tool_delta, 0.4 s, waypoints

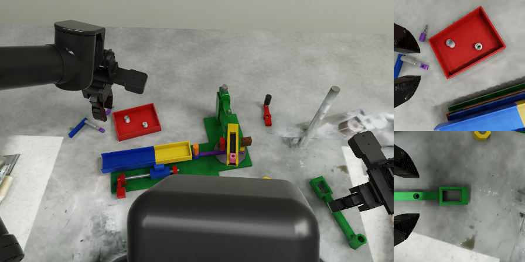R 379 767 324, -8 97 24, 95 0 32, 55. L -273 717 591, -13 98 12, -18 9 -98, 35. Camera 833, 0 81 59, 100 0 0

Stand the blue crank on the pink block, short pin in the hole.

R500500500500500500501 L426486553496497537501
